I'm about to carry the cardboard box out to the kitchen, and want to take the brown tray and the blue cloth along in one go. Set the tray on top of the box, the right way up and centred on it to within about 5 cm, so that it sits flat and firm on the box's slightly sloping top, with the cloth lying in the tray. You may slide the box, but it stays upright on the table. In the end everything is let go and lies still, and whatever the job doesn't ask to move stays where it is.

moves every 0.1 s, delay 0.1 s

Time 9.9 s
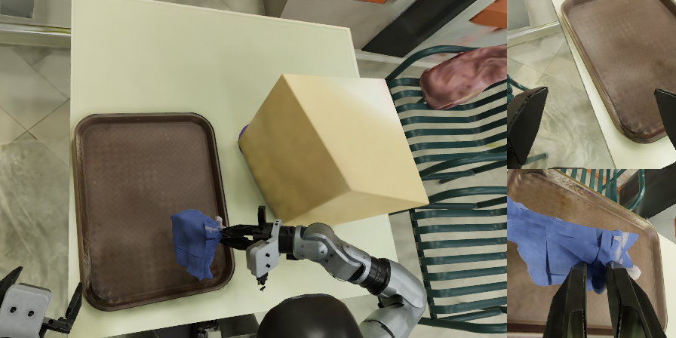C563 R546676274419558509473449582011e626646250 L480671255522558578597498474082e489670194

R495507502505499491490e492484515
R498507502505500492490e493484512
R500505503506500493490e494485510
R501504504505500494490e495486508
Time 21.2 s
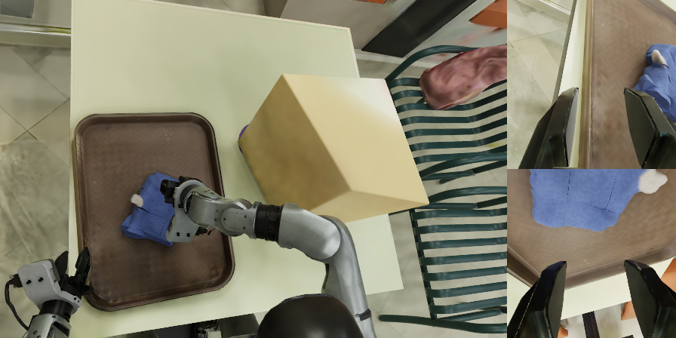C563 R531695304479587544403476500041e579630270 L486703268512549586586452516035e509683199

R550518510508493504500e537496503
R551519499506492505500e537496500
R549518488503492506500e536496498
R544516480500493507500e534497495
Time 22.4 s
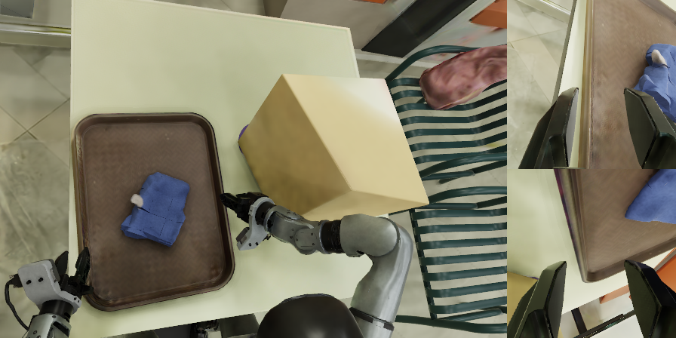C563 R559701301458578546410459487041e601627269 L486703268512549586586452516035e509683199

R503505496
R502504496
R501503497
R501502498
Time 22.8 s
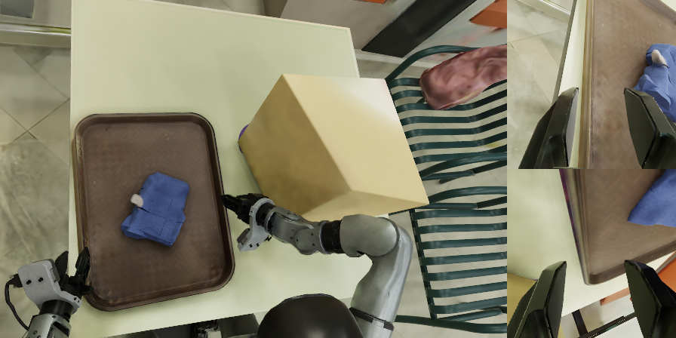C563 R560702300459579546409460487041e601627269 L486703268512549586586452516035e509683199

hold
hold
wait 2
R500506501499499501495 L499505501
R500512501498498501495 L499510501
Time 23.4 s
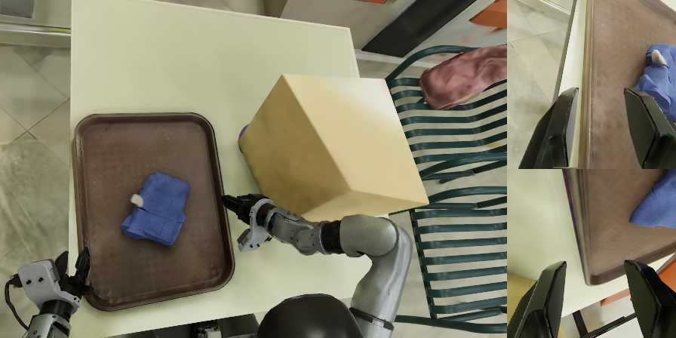C563 R560703299458579545410459487040e602628269 L486703268512549586586452516035e509684199

R501515503498497501500 L500514501499499500500
R501509503e506511499 L500510500
R501510503499498501490e508512499 L500510500498499500493
R498510504498497502490 L499513500498499499493
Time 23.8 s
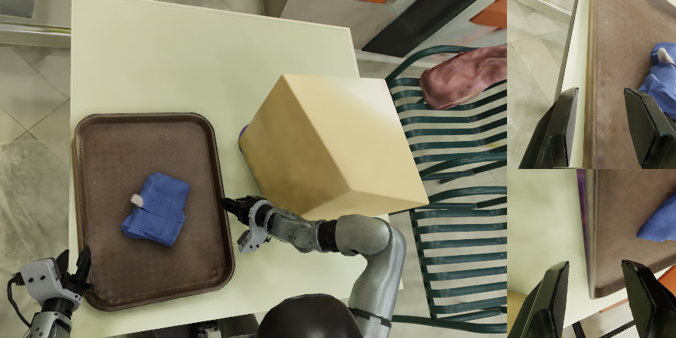C563 R561709299456580541410458486032e602632269 L486707269511549586586452516032e510684199

R498512506498496502495 L499515500
R498507504499497502500 L500511500
R497507503500499501494 L503510500500500500494
R494508502500500501494 L506512501500500500494
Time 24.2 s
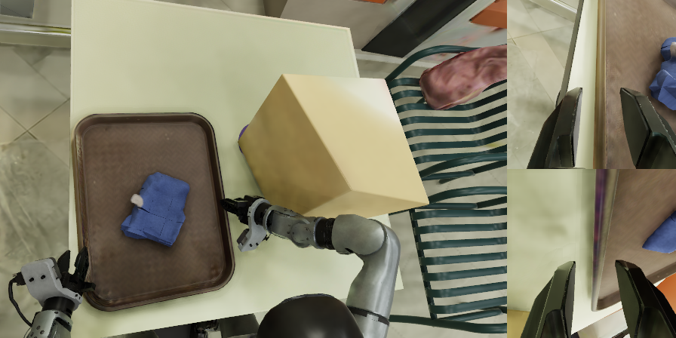C563 R560713300454580538411456484025e602636269 L486711269511550586586452517026e511684199

R493509502e500513500 L506512500
R495506503e501511499 L505511500
R495503503 L503508499
R496501504 L503506499
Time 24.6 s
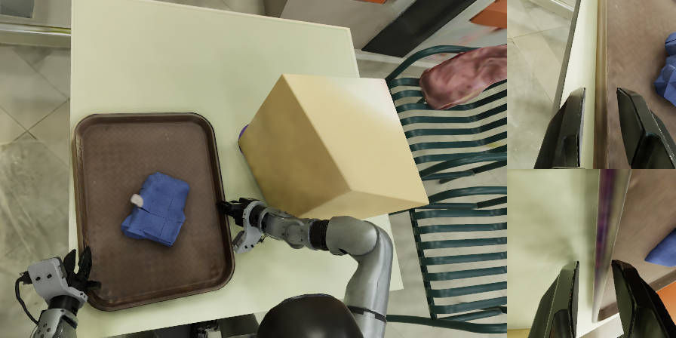C563 R559716299453580537412456484022e602639269 L487714270511550586586452517023e513684199

R497500503 L502505499
R499500502 L502504499
R499500501500500500478 L501503499499500499477
R499500501500500500478 L501502499499500499477
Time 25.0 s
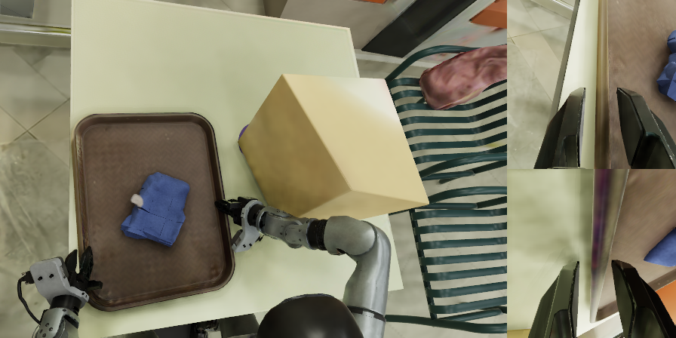C563 R558716300453580538412455484010e601640269 L487715270510550586586452518010e513684199

R499500501500500500491 L502502499499500499490
R499500500500500500491 L501502498499500500491
R499500500500500500491 L501502499499500500491
R499493500 L501495499500500497491
R498487500 L500488500500500494491
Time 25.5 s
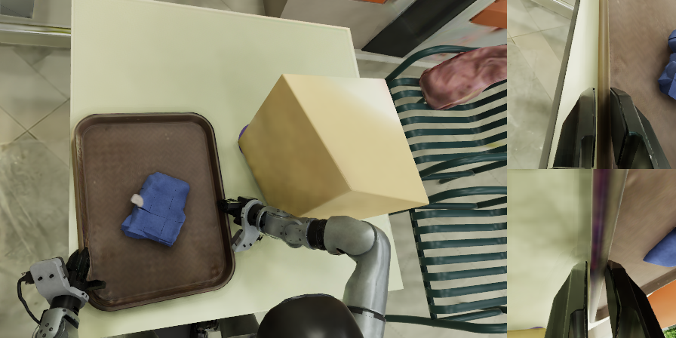C563 R558716300453580537412456483010e602639269 L488715270511550586586452517010e512684200

R497476501500501500491 L498478502500501493491
R496469503501502500491 L495471505501502494491
R492463505501503501491 L489463512503503497491
R489459509501504503491 L485457518504504499491
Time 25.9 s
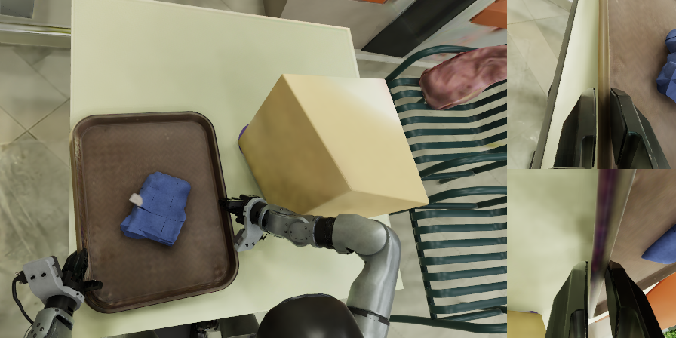C563 R557707300454580538411457484010e603633269 L486708270516553584582446518009e508684202

R492472507501503502491 L489468514504502500491
R497487503 L495483506504501500491
R500496502 L499492502503500500491
R500496503 L499491504504501501491
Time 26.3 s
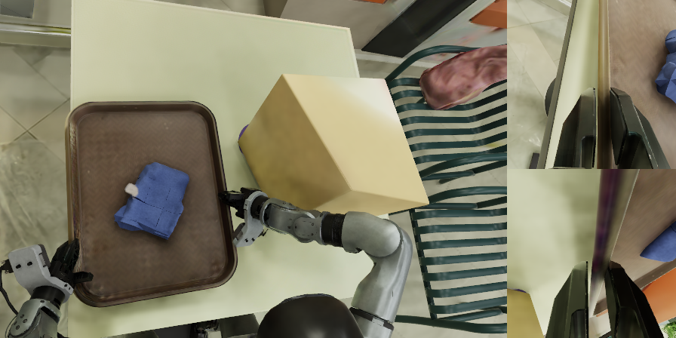C563 R555701301454580538412456486009e603629269 L484703272518553583582445517009e503684206

R500496503 L499491505505501501491
R500496504 L499491506505501501491
R500496504 L499491505505501501491
R501497502 L500493504503501501491
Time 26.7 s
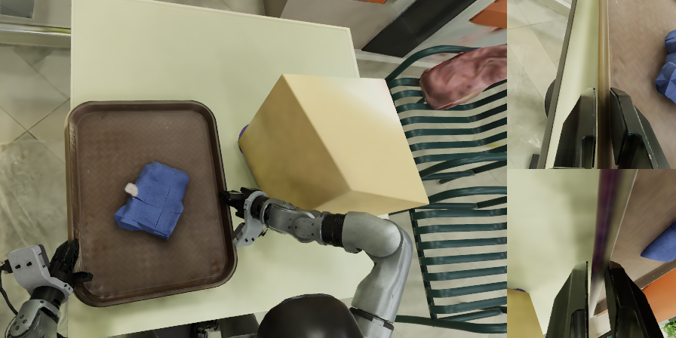C563 R554700301453579539412455486009e603629269 L483702273518551584582445516009e503684206

R501499501 L500495503
L500497502
hold
hold
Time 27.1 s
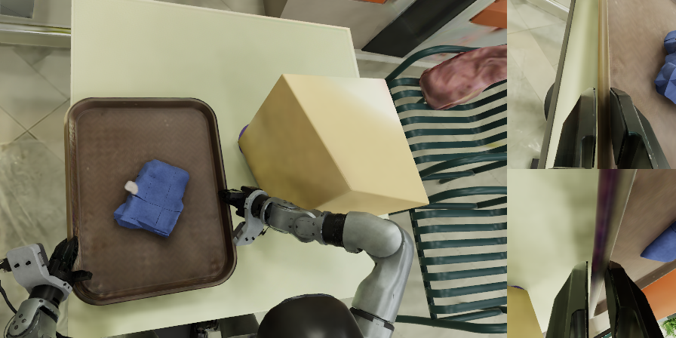C563 R554700302453579540412454486009e603627268 L483701273518550585582445515009e501683208

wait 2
R494480506500503502491 L492482512501502500491
R487460513500505504491 L484464525502505500491
R483445516501506505491 L480453531501505500491
R484444515500506505491 L481456528499505498491
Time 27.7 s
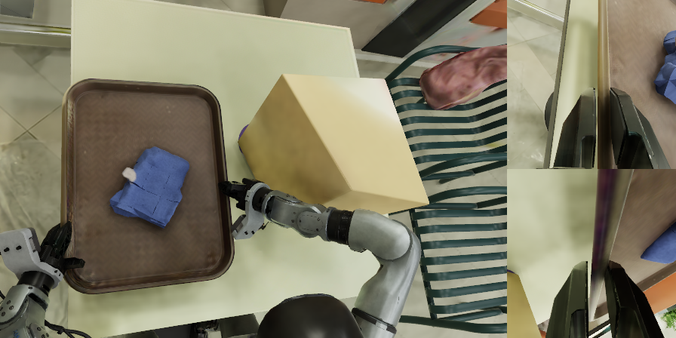C563 R551688306453577543413452489009e603622267 L478688282521546586585448507009e493679215

R488442515500506506491 L486457526498504498491
R491439516501506506491 L490457527498505499491
R498435517503507506492 L496456528499505499491
R501433517504506506492 L499457528499504499491
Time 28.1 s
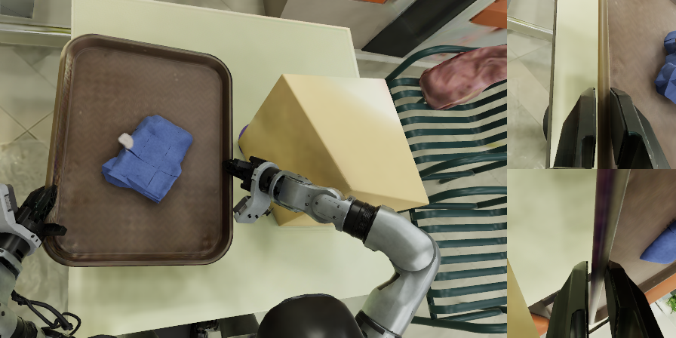C563 R549668311454575548414450495009e604613263 L474668293527543586586449498009e481666227

R508433514505507506492 L507462527499505498491
R513433512505507506492 L512466527499505498491
R524437509505508505492 L523470527498507498491
R532441507505509505492 L531472527498508499491
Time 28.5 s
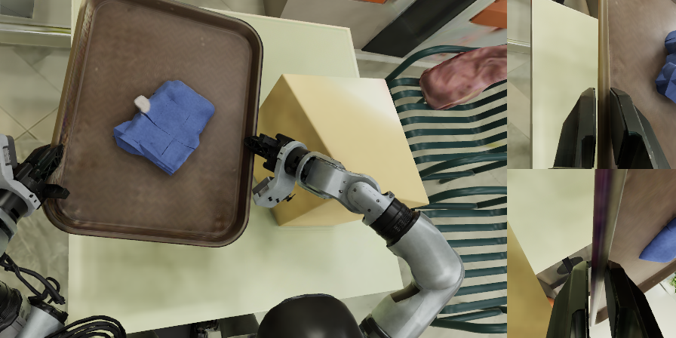C563 R555648315458572555414449500009e607607258 L479650305536538585585448487009e478652237

R526458504504507505492 L527486519496506500491
R517474503503505505492 L518500511494503501491
R511483503502504504492 L512507507494502501491
R510482503503504504492 L512505507495502502491
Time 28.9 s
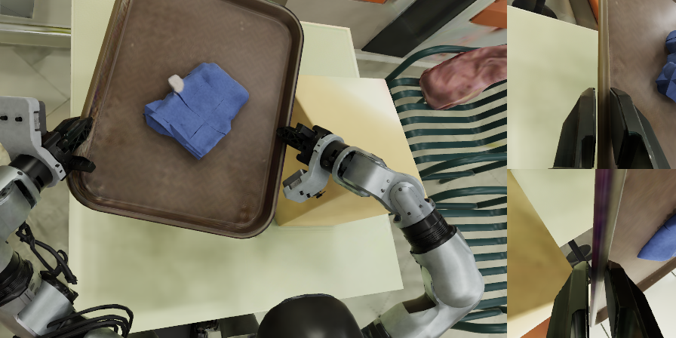C563 R564639316461571558415448506009e612606253 L488643311542537583583448481009e480646244

R510482503503504505492 L511503507496502502491e501491503
R510482503503504505492 L512502507495502502491e501490502
R510483503503503504492 L512501507496502501491
R510483504503503504492 L512501507496501501491
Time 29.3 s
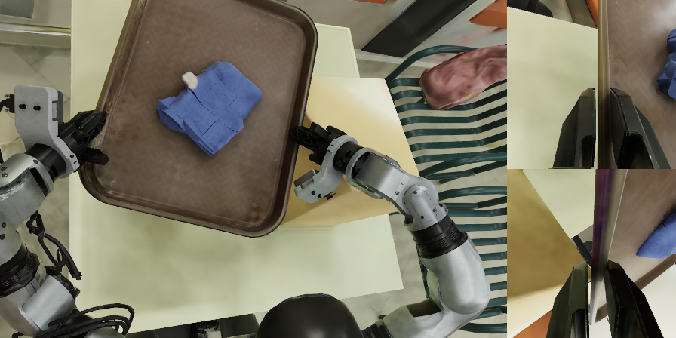C563 R569637316463571560415448509009e614606251 L492641313545538581583449478010e481643246

R510484503503503504492 L511502506497501502491
R511485502503504504492 L512502506496502502491
R511486501503504504492 L512501506496502502491e502491503
R512487501503503504492 L512502506496502502491e502490502
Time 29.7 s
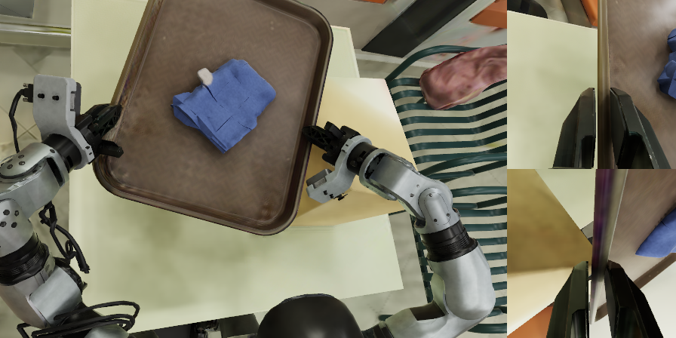C563 R574634315465570562416447512009e616606250 L497639316547538579582449475010e482641248

R512488501502503503492 L513503506496501502491
R512487501502503503492 L513503506497501502491
R512486502503503503492 L513501507497501502491
R511487501503503504492 L512500506497502502491
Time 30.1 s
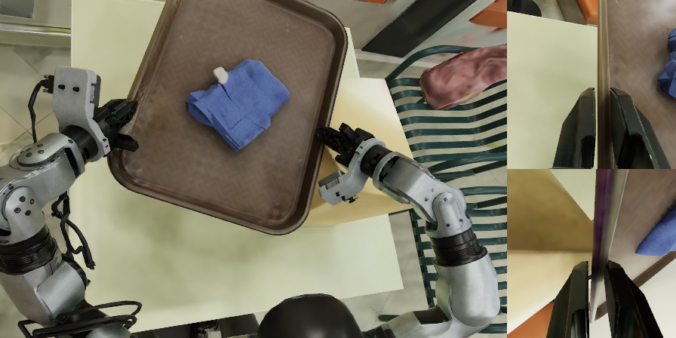C563 R579633315467570563417447515009e618607247 L503638318550539577582449473010e484639250

R511487501502503504492 L512500506497501503491
R511489500502503503492 L512502505497501503491
R512489499502503504492 L513502504497501503491e505491504
R512489499502503504492 L513501504497501503491e505490504
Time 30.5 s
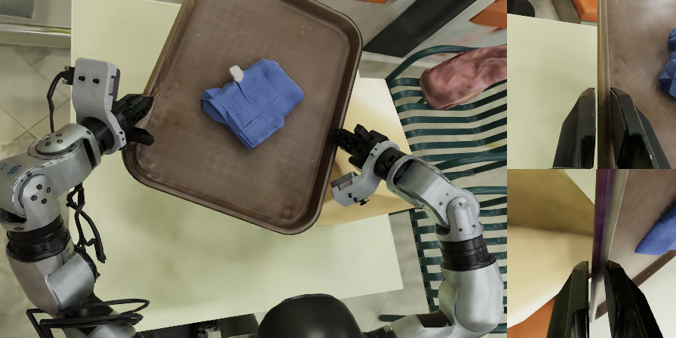C563 R585631314468570564418446519009e620607245 L508636320553540575581450470010e486637252

R512489499502503504492 L513500504496501503491
R513489500502503504492 L513501504496501503491
R513489499502503504492 L512501504497501503491
R512490499502503503492 L511502504497501504491
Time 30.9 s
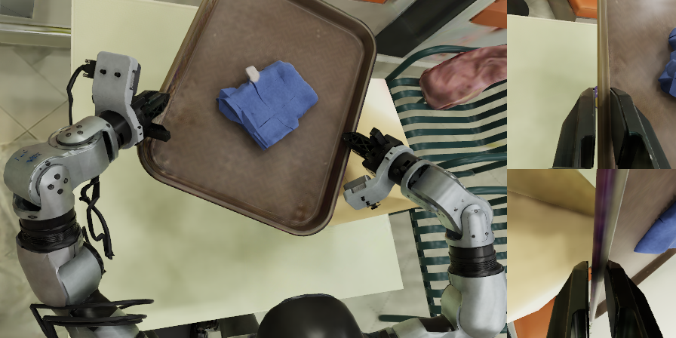C563 R590630313470569565420444521009e622609243 L514634321555541573580450467010e488634254

R512490499502503504492 L512501504497501504491
R512491499501503504492 L512502503497501504491
R513491498501503504492 L513503503497501504491
R513491498501503504492 L512502503497501504491
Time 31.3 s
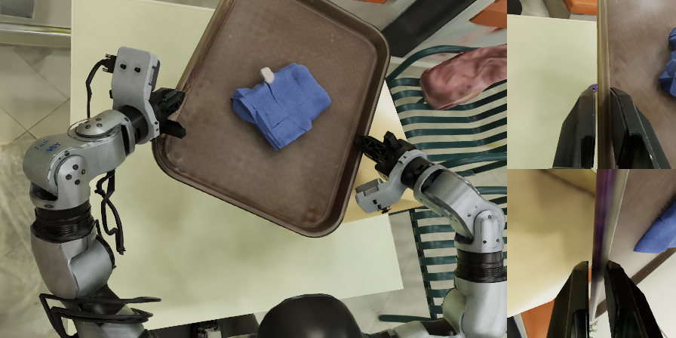C563 R595629312471569566421444525009e624610242 L520633322557542571580451465010e491632256

R513491498502503504492 L513501503497501504491
R513491498502503504492 L513501502497501504491
R513492498501503504492 L513502502497501504491
R512492498501503504492 L512502502497501504491
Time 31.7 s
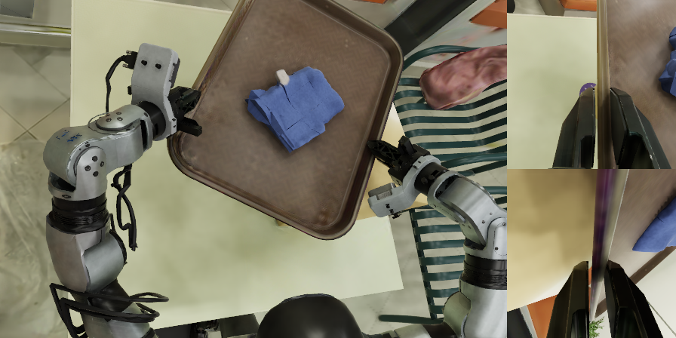C563 R601628310472569567423442528009e626611240 L525632323559543568579451463010e494630258

R513492498502503504492 L512502502497501504491
R513492497502503505492 L513502501497501504491
R513493496502503504492 L513503500497501504491
R513493496501503504492 L513503500497500505491
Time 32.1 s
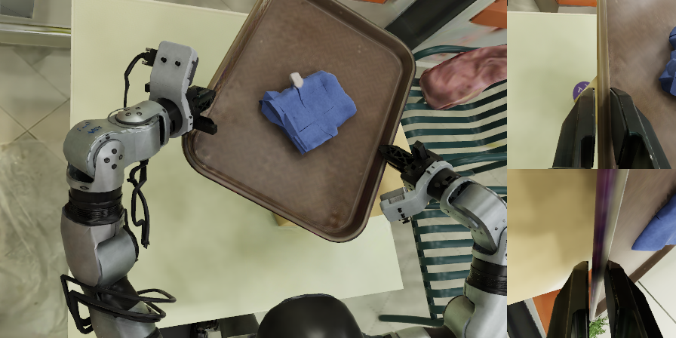C563 R606627308473569567425441530009e627612238 L531631323561544566578451460010e498629260

R513492496502503504492 L513502500497500505491
R513492496502503505492 L513501499498501504491
R513492496502502505492 L513502500498501504491
R512492496502502504492 L512502500498501504491
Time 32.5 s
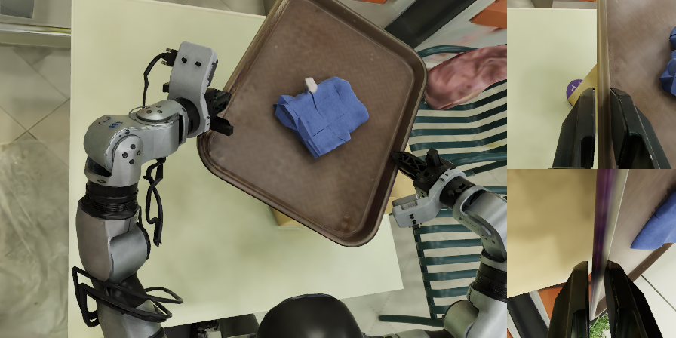C563 R612627306473568568428439533008e628614236 L537631323563546563577451459010e501628261

R513492496502502505492 L512502499498500505491
R512493495502503505492 L512503499497500505491
R513493494502503505492 L513502498497500504491
R512493495502503505492 L512502498497500504491
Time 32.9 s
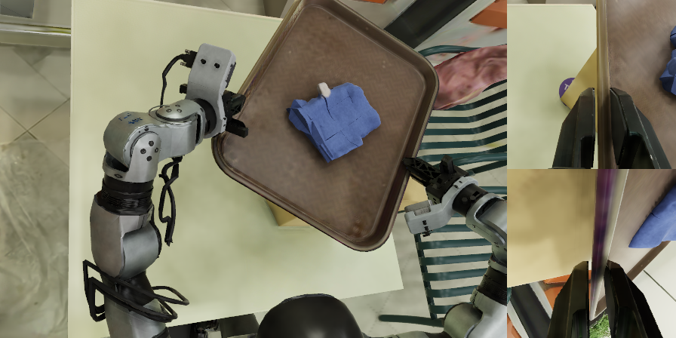C563 R617626303473567569431437535008e629615235 L543631323564547560576451457010e504627262

R512493495502502505492 L512502498498501504491
R512493495502502506492 L512501498498501504491
R512493494502502505493 L512502499498500505491
R510494495502502505492 L510503499498500505491
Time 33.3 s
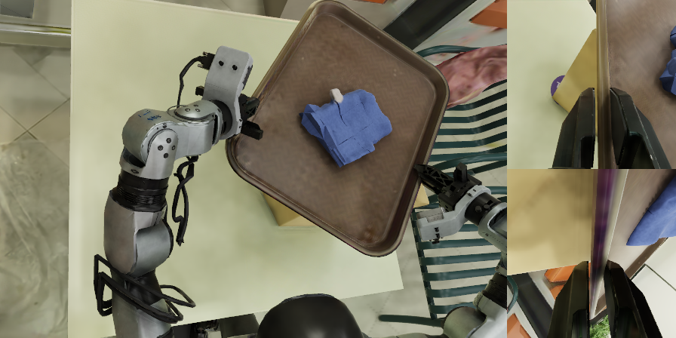C563 R622625301473566570434434537008e630616234 L549630322566548557575450456010e507625263

R510495495502502505493 L510504498498500505491
R510495494502502506493 L510504497498500504491
R511495493502502506493 L512504497498500504491
R511496493502502506493 L512504497498501505491
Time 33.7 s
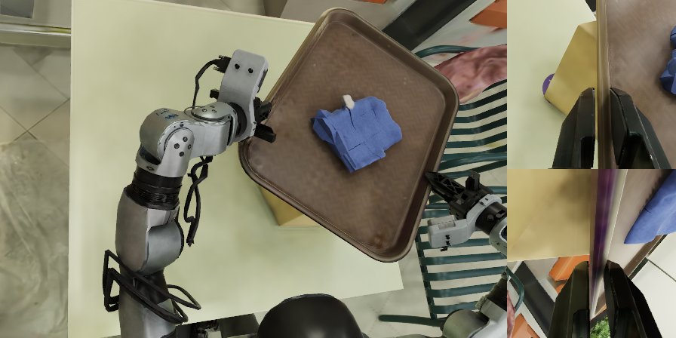C563 R627625298472565571438431538008e630617233 L554631321567549555574450455010e511625264

R511497494502502506493 L512505497498501505491
R509498495502502506493 L509505498498500505491
R508502497501501504493 L508509498498500505491
R508505499499501503493 L507512499497499506491
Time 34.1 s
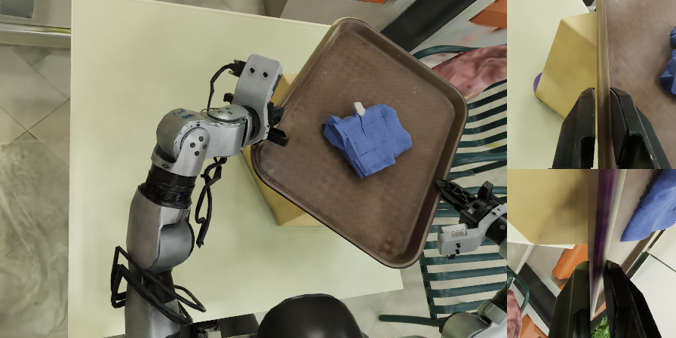C563 R631625295471562573443428539008e631618233 L559632320569551552573449454010e513625264

R508507500498500503493 L508514499497499505491
R506510501497500500493 L504516500497499505491
R503511502496499497493 L501516500499498505491
R500508503498499497493 L498511501500498505491
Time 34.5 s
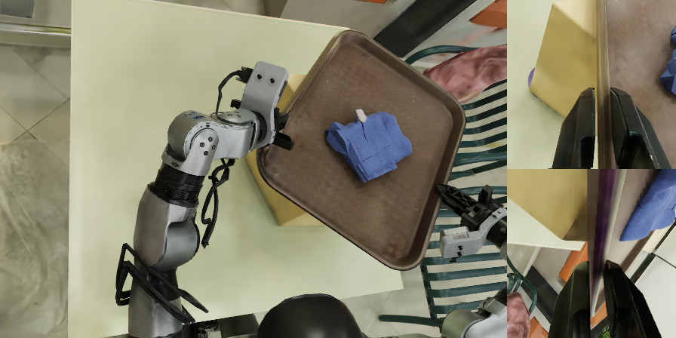C563 R634629295472565571443429542008e630617234 L563636320569553550573448455010e515627265

R499507502 L497508500500498505491
R498506501498500499515 L497508500499499505514
R498504501498500499515 L497507500499499505513
R498502502499499499510 L497507500499499505509
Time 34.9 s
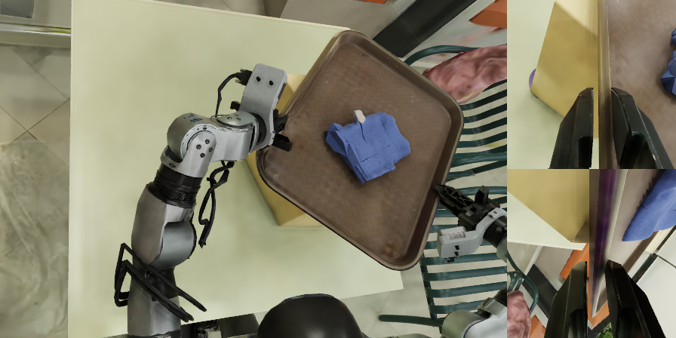C563 R635630295473565571443430543020e630618234 L562637320568553551573449455021e515629265

R497501502 L497506500499499505500
R496500502 L498506499499499505500
R497500501 L498505499499500504500
R502493496502501500500 L494494499501500502500
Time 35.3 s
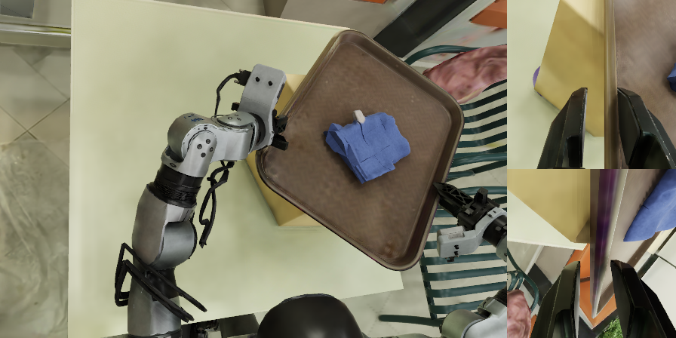C563 R635630295473566570442431543021e630618233 L562638320566555551575450456021e514628265

R507487490504503500500 L488485499503499500500
R512481491507506502522 L485481502505497499522e496496499
R514482495508508504522 L486479504506496498522
R516483499508509506530 L489481506507496498531
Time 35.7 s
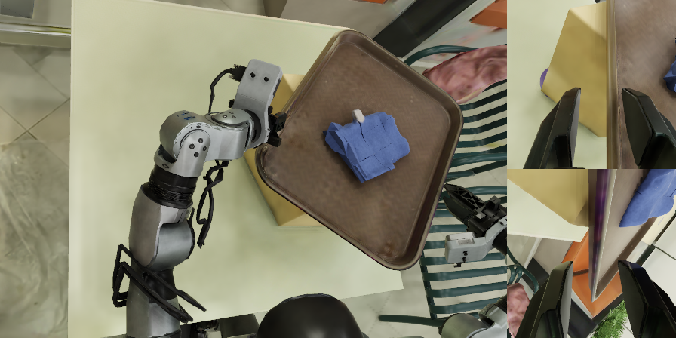C563 R638625293475560576446426541041e631619232 L557633321564553555577452457041e513627265

R518486500507510506521 L491483507507495499521
R517486501507509506529 L491482509508495499530
R515485501508509507520 L491483510507494498521
R511491501505506504510 L494488506505496499511
